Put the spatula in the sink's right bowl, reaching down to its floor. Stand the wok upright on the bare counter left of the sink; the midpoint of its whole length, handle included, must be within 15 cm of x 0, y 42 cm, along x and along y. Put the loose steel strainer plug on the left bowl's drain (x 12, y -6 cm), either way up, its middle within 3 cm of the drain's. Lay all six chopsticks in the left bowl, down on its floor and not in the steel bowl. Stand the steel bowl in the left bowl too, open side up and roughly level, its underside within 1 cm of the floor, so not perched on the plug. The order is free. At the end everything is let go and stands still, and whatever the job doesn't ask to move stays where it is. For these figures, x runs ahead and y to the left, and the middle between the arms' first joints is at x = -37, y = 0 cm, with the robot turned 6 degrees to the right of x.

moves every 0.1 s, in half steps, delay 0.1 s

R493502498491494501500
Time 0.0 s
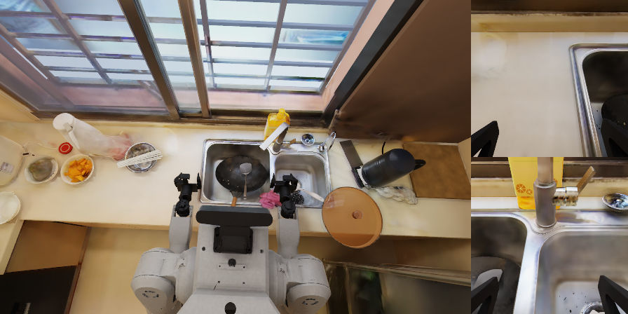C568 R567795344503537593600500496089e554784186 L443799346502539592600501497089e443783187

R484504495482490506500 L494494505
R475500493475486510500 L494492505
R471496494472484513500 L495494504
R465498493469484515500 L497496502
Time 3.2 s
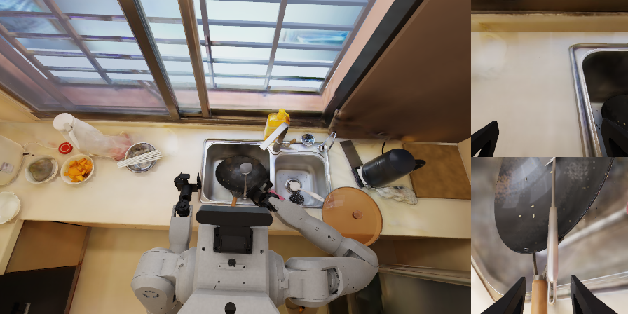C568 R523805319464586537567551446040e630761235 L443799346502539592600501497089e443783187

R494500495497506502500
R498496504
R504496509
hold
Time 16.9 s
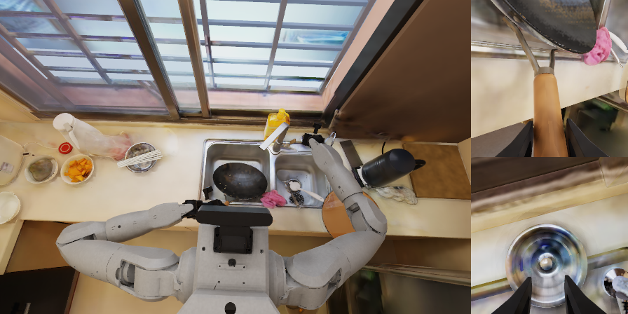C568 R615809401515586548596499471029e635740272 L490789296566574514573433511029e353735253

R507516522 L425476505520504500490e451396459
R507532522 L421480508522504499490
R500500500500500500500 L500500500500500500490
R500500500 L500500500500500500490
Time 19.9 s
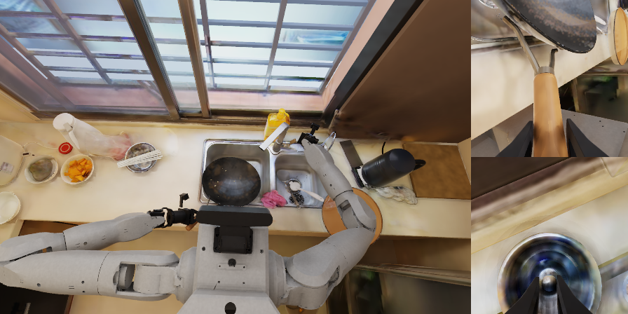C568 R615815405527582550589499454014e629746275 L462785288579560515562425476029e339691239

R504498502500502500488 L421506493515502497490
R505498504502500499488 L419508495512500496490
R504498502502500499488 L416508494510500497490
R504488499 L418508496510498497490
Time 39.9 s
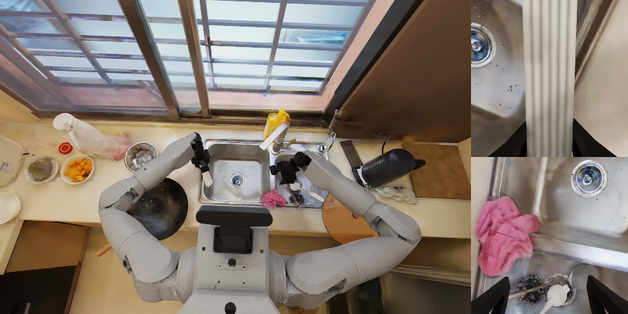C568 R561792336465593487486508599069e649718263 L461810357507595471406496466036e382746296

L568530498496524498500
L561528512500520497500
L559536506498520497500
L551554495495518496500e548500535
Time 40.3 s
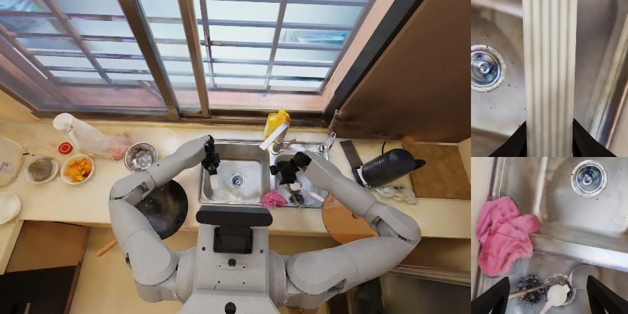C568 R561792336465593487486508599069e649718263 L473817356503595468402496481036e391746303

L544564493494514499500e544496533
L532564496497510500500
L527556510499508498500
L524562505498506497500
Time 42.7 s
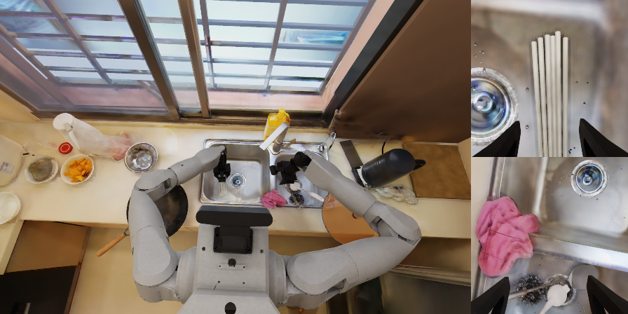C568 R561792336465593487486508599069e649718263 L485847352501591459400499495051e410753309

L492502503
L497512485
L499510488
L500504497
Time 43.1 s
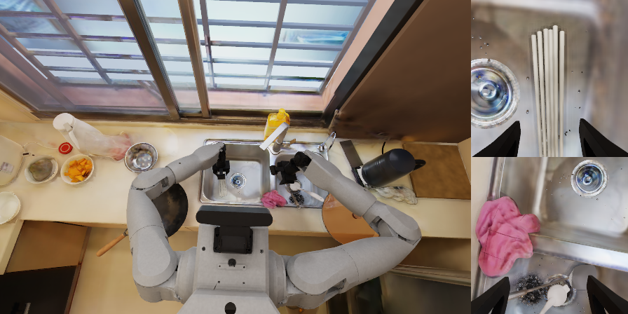C568 R561792336465593487486508599069e649718263 L484842355501592461400499494051e408750310

hold
hold
L493470498500494503500
L486438495498490504500
L474404494498488504500
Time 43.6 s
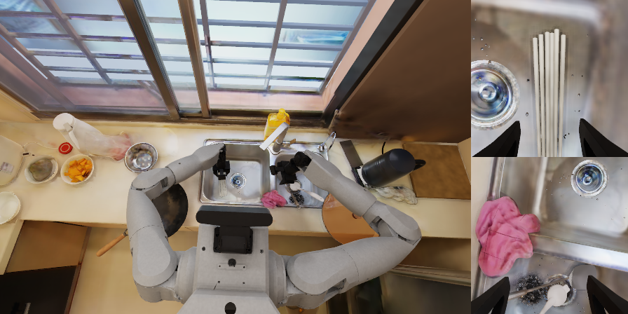C568 R561792336465593487486508599069e649718263 L485841353501591460400498492051e406749310

L456384507502486506500
L439376512504484505500
L430384509502486503500e416422497
L421412503501488502500e420424492
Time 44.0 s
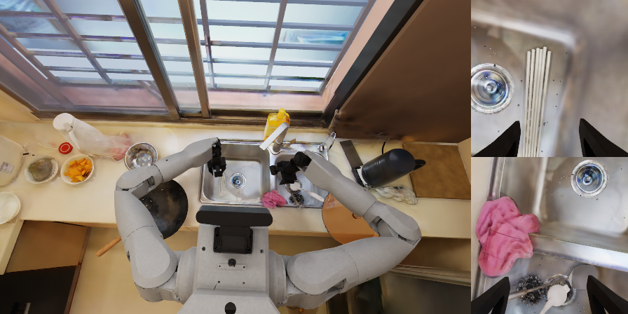C568 R561792336465593487486508599069e649718263 L478820352503591459402495482051e394741309

L414428508502490503500
L419446512501492502500
L425464505500492500500
L428478503502494499500e448460476
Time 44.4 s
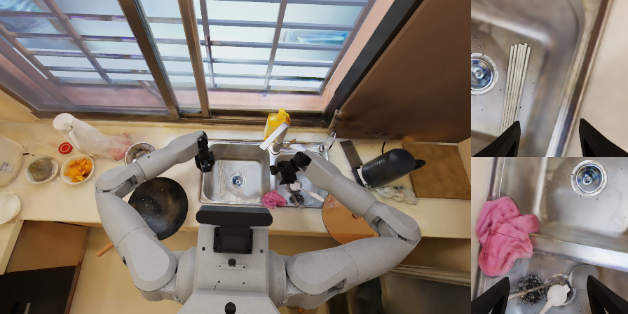C568 R561792336465593487486508599069e649718263 L463807354505592460403494475051e381729306

L428482500502496496500e450458475
L424486504502496496500
L423482514505494496500
L425488510505494496496
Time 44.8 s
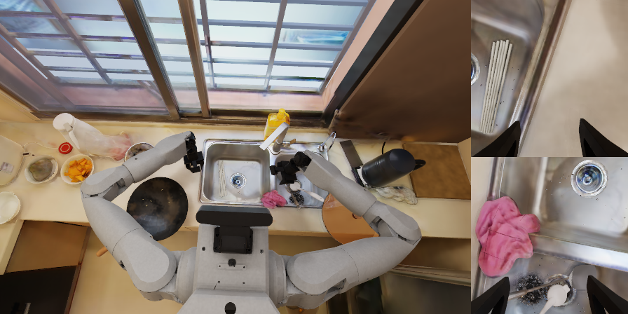C568 R561792336465593487486508599069e649718263 L449805353507591460404495472051e372724301

L426492504504494495500
L425494503504492495500
L424492504505490496500
L422492502505490496500
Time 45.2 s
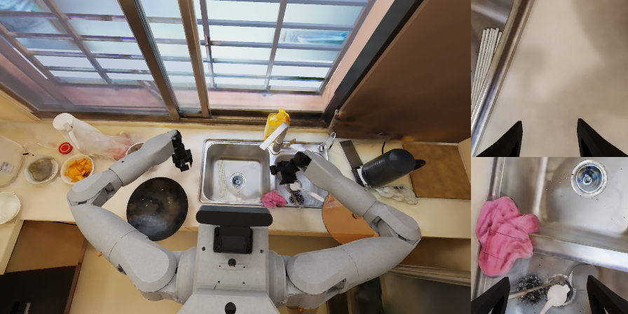C568 R561792336465593487486508599069e649718263 L437803354512592463405499468047e365720295

L424494498505490496500
L424492498506488495500
L424490498508486497500
L423488497508486497495
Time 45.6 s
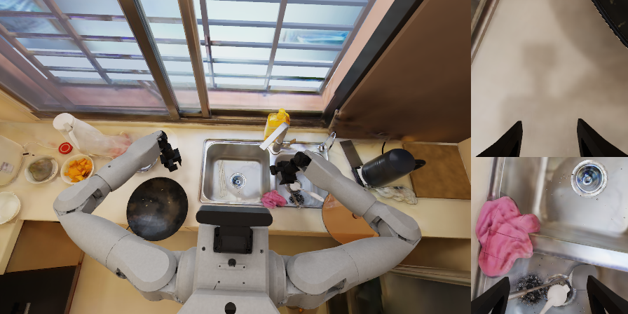C568 R561792336465593487486508599069e649718263 L422802355518593469409504459047e357716285

L423486497506484495495
L425486495508484494500
L425488495508482494500
L422490495508482494500
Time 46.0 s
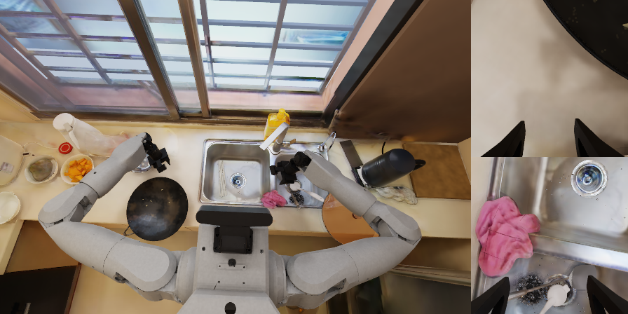C568 R561792336465593487486508599069e649718263 L410800355524594475413510451042e351712277

L424490494508482494500
L422490492508480494500
L420490492510478493500
L418492493509478491500
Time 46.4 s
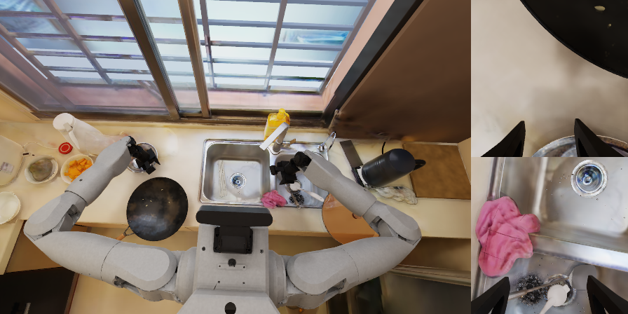C568 R561792336465593487486508599069e649718263 L396797354533593486422519440042e346707265

L417494491509478491500
L420496492509478491500
L424496491509478491500
L423498489509476489500
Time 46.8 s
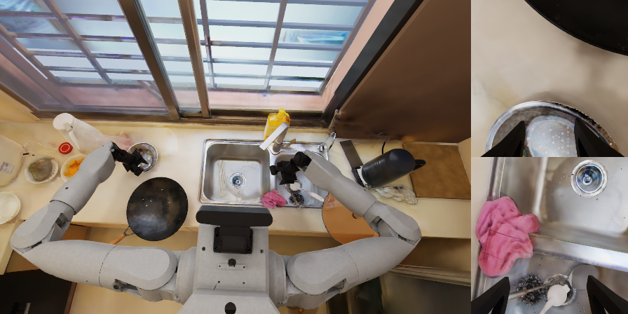C568 R561792336465593487486508599069e649718263 L381796354540592498433528431042e343703256

L423500489509476489500
L447502489505486494500
L455506489502488493500
L458502493506488491500
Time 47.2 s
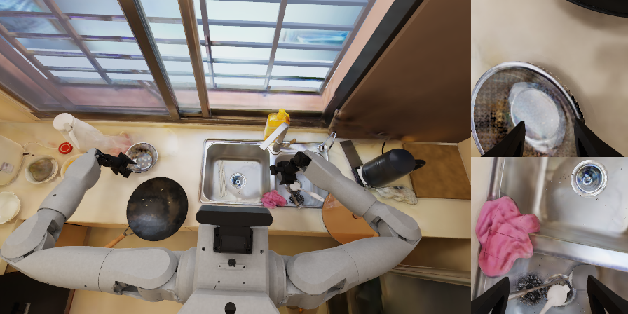C568 R561792336465593487486508599069e649718263 L369796353545589509445536424042e341700250

L461504494506486491500
L469504491500492497500
L471502491500492497500
L479500498504494495500
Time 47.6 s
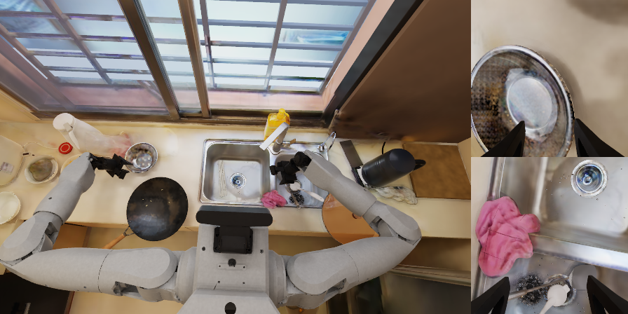C568 R561792336465593487486508599069e649718263 L363796352549586516453541422042e340699247

L479502495504494495500
L480506493502494496500
L482504493500494497500
L481502494500496497500
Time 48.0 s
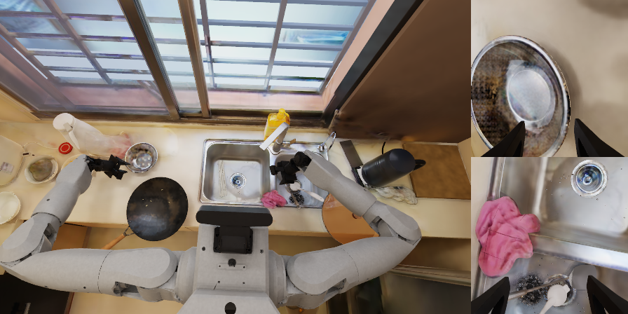C568 R561792336465593487486508599069e649718263 L360797352550584520457544421042e340698246

L482500496502496496500
L485502496502496496500
L488502494
L495502496
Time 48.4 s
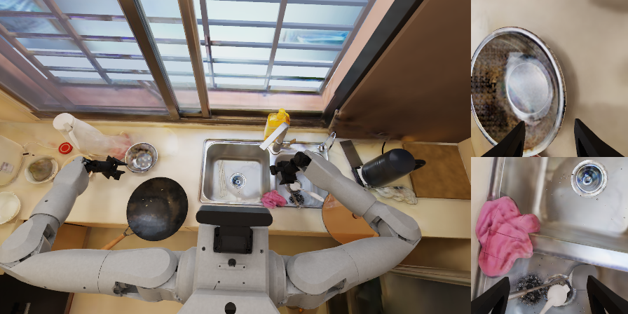C568 R561792336465593487486508599069e649718263 L357797352551583523461546420042e340698245

hold
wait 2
L513524498
L526548496
L531562495
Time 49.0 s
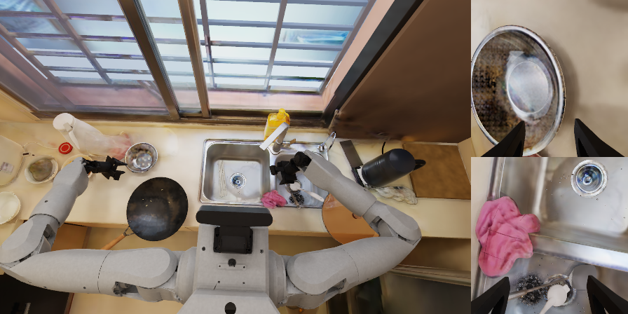C568 R561792336465593487486508599069e649718263 L357798352552582524462547421042e340699246

L537556503
L533540511
L514520509499500498460
L504506505500500500460
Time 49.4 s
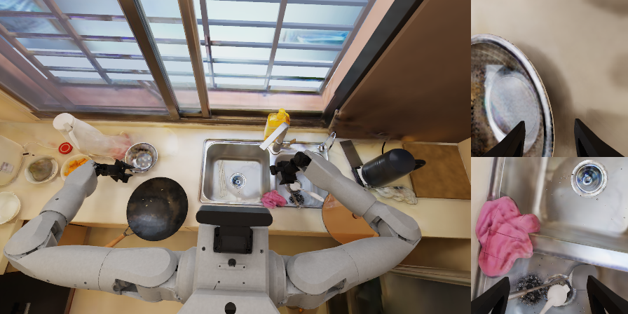C568 R561792336465593487486508599069e649718263 L363808352552582522461546420036e341702249

L500500503500500500471
L497500500500500500491
L497500500500500500491
L497500500501500502491
L497488500
L499478498
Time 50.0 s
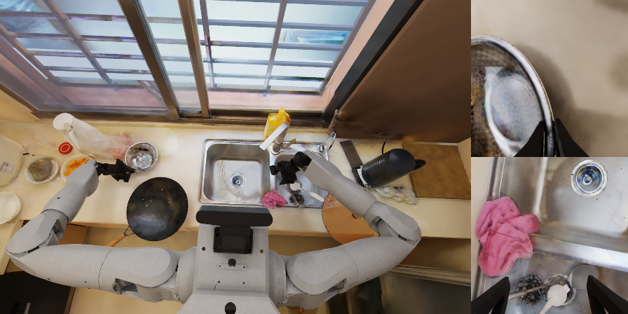C568 R561792336465593487486508599069e649718263 L364809352553582522461546420010e341703250

L499462498
L502450503
L503458510
L502474516
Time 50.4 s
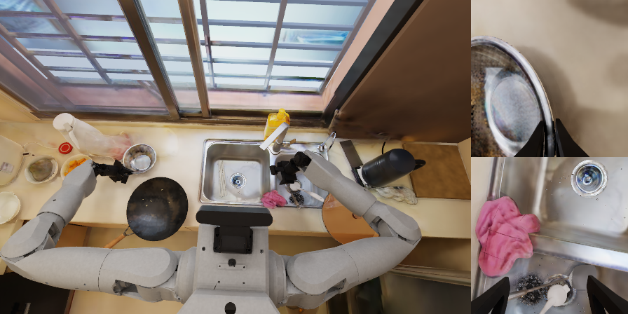C568 R561792336465593487486508599069e649718263 L363806349551583519460543419010e341701247

L503492508
L505496504
L504496505
L506496505
L506496505
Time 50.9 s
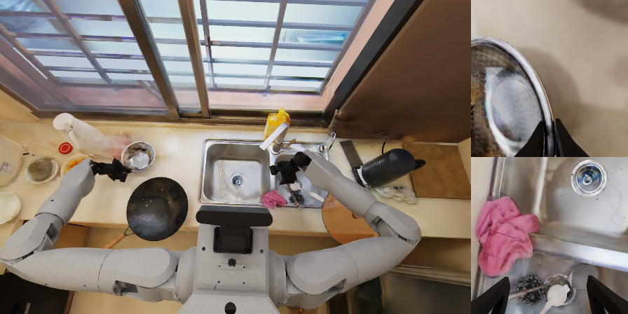C568 R561792336465593487486508599069e649718263 L362803351552583521461545420010e340700247

L502496503
L502496503
L502498503
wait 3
L517500503500504500491
L536500506499508498491
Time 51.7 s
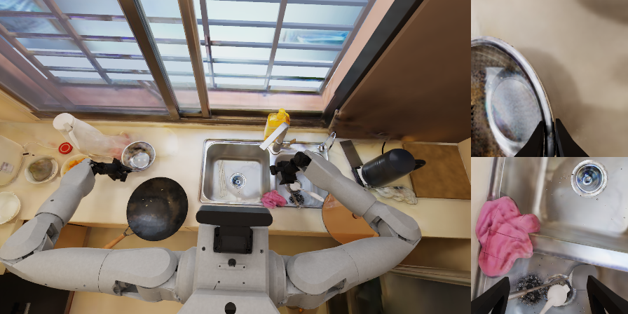C568 R561792336465593487486508599069e649718263 L363802351552583522461546420010e341700247

L558500508500514500491
L572500514500516500491
L578500515502516499491
L575500515502516499491
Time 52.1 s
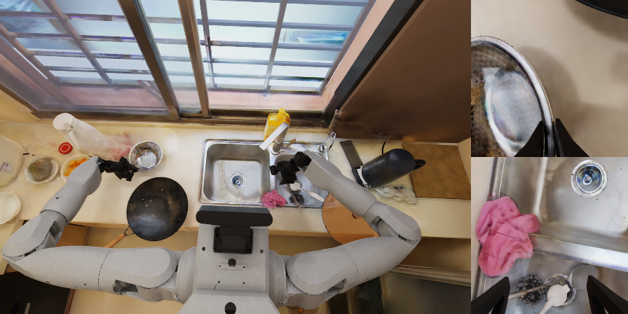C568 R561792336465593487486508599069e649718263 L373802352554583517455545423010e341701249

L573500511502516499491
L571500510500516500491
L574500510500514500491
L575500512502514499491
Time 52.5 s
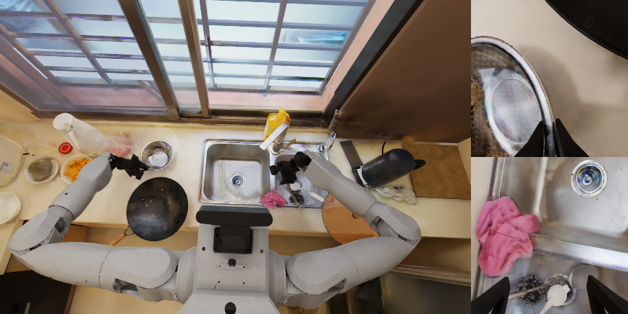C568 R561792336465593487486508599069e649718263 L387802354556582512448546428010e342704254

L576500509502514499491
L573500509503514500491
L572500507503514500491
L575498507502512499491
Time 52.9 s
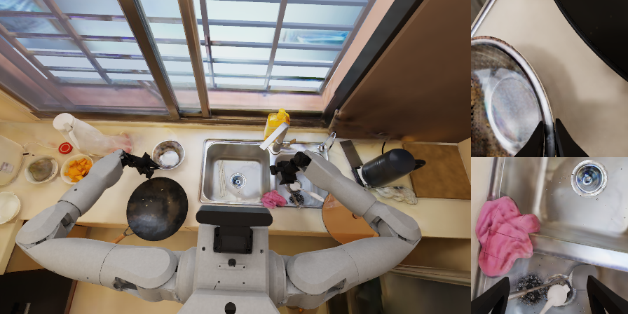C568 R561792336465593487486508599069e649718263 L399803356557582509443547433010e344706258

L575498505502512499491
L575498505503512500491e514528522
L576498502503512500491e513530521
L577502501502512499491
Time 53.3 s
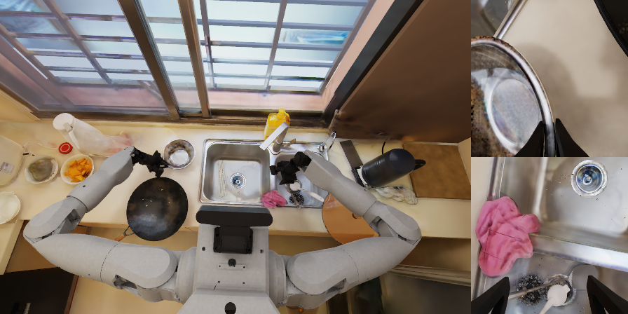C568 R561792336465593487486508599069e649718263 L413801358558581506438548438010e346709263

L579516482497514500491
L577514481498516501491
L575504490503516500491
L574500496502516499491
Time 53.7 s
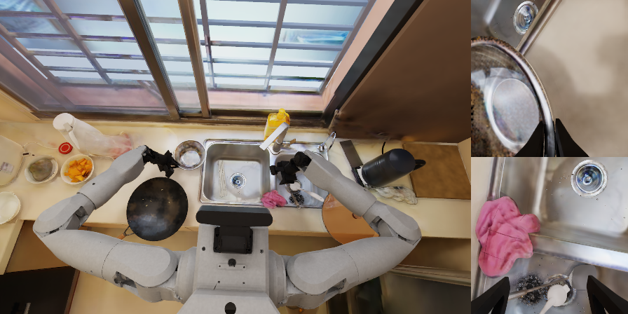C568 R561792336465593487486508599069e649718263 L428802357559581501433550445010e349715268

L575500497502516499491
L576502496502516499491
L578506495503516498491
L575512495502516499491
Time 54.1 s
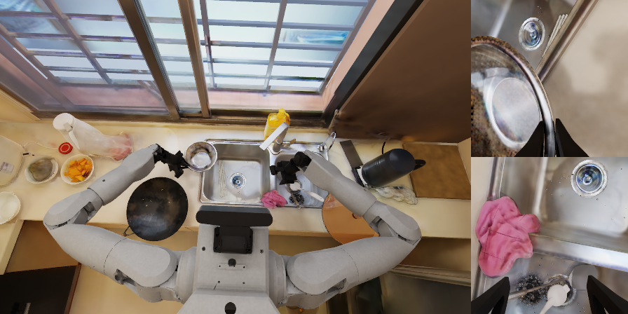C568 R561792336465593487486508599069e649718263 L442802356560580496428551452010e353719275

L574518496501516502491
L572520497501516502491e536544536
L572524500500516500491e540546535
L572530500499514498491
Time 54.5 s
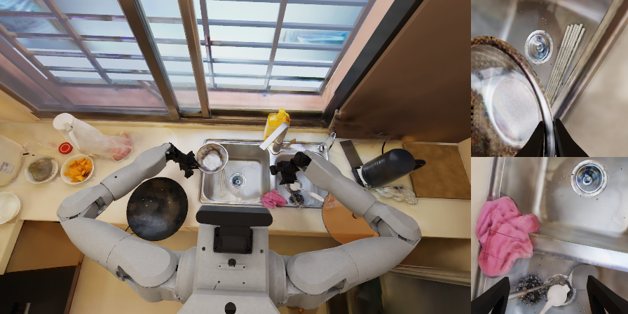C568 R561792336465593487486508599069e649718263 L456803357559580492424552461010e358725282

L566546492498514501491
L566542496498514501491
L565542497497512500491
L564542500498512501491
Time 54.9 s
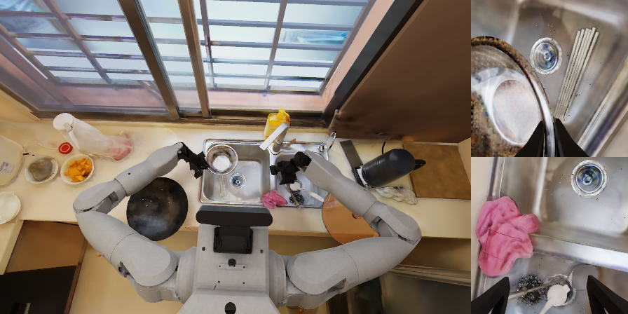C568 R561792336465593487486508599069e649718263 L467809357558581488421552466010e365731288

L561544502498510501491
L563546501498510501491
L561548502498510501491
L560550501497510502491
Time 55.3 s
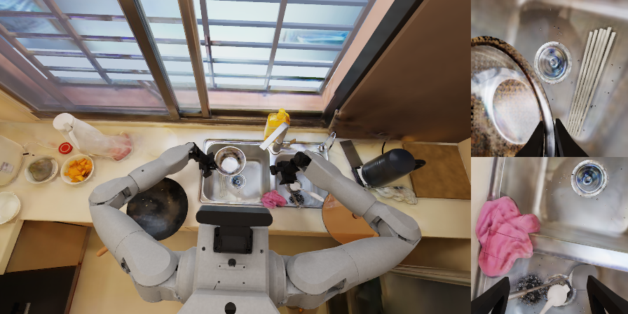C568 R561792336465593487486508599069e649718263 L479816359557581484419551471010e374738295

L560550501497510502491
L558550502498510501491
L558552502498510501491
L558552502496508501491
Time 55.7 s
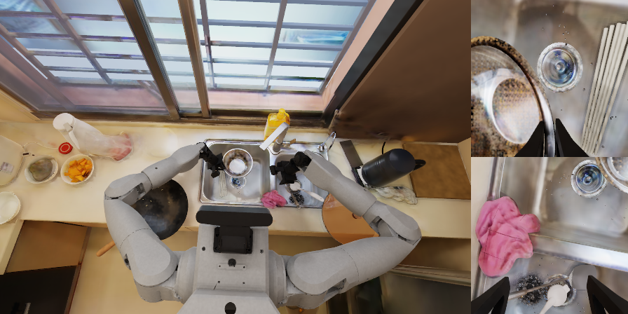C568 R561792336465593487486508599069e649718263 L491826361554581479417550476010e387744301

L557554503497506502491
L558554502498506501491
L554556500497506502491
L553556498497506502491
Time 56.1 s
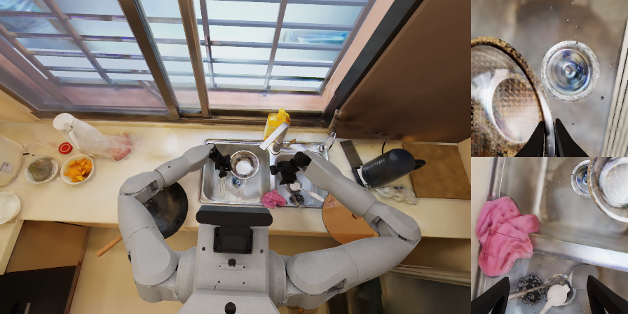C568 R561792336465593487486508599069e649718263 L500836362553582476415548478010e399750305

L550558501497502502491
L547562500e566520516
L532570496497500502491e557518510
L514574495499500506491
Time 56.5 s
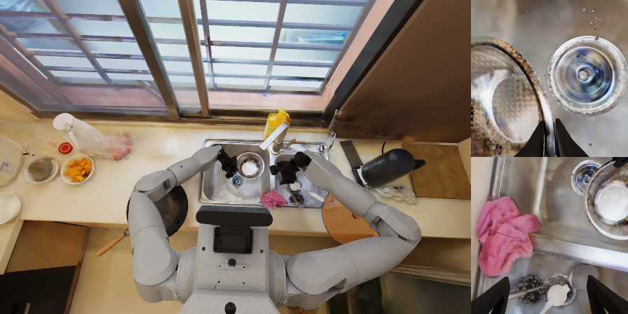C568 R561792336465593487486508599069e649718263 L509847363552582475415547477010e410755308

L506544498500498503521
L503518498500500500521
L498506497501502502518
L495506496
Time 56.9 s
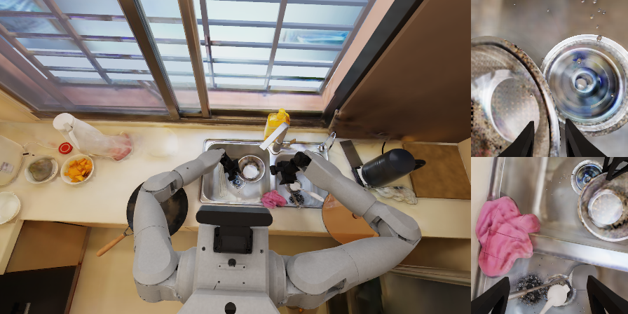C568 R561792336465593487486508599069e649718263 L511854362552582475415547477028e416757308

L495506496
L495506496
L498504497
L482480506
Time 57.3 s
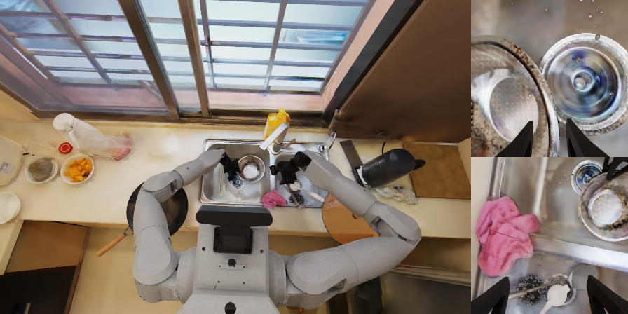C568 R561792336465593487486508599069e649718263 L511854362551582475414546477029e416757308

L468454514
L458416513
L453392514
L469378498502498499521
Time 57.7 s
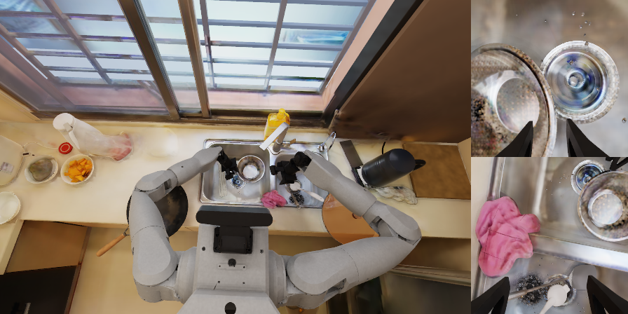C568 R561792336465593487486508599069e649718263 L507845362551582473414546478029e408753308

L483382480500498500521
L487394472500500500534
L485404476502500499523
L487444489502500499514
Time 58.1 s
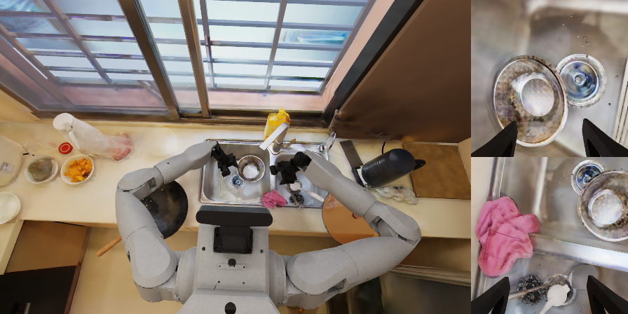C568 R561792336465593487486508599069e649718263 L503825359551582474414546477056e396745308

L492480499
L492502506
L497502502
L497502500
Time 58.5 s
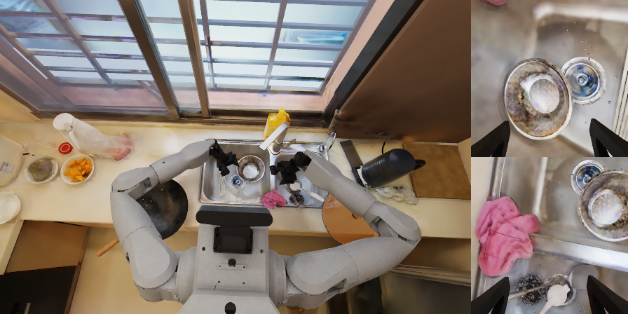C568 R561792336465593487486508599069e649718263 L503817358552582475415547478069e392741308

hold
hold
hold
hold
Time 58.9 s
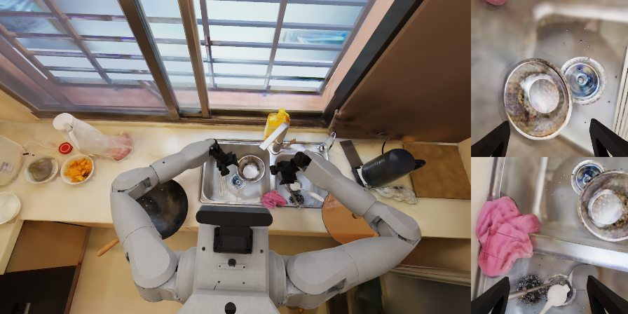C568 R561792336465593487486508599069e649718263 L502817358552582474415547478069e392741308

hold
hold
hold
hold
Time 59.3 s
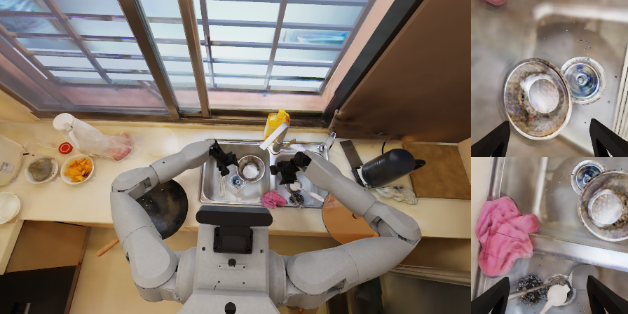C568 R561792336465593487486508599069e649718263 L502817358552582474415547478069e392741308

hold
hold
hold
hold
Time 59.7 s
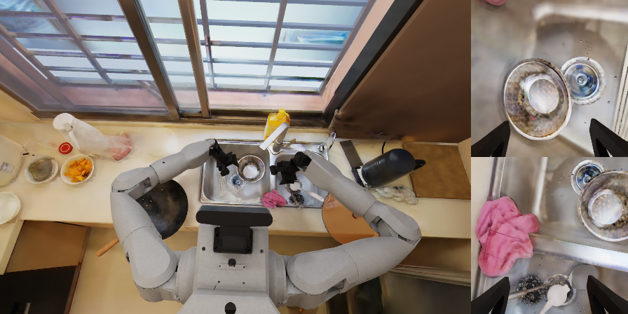C568 R561792336465593487486508599069e649718263 L502817358552582474415547478069e392741308

done
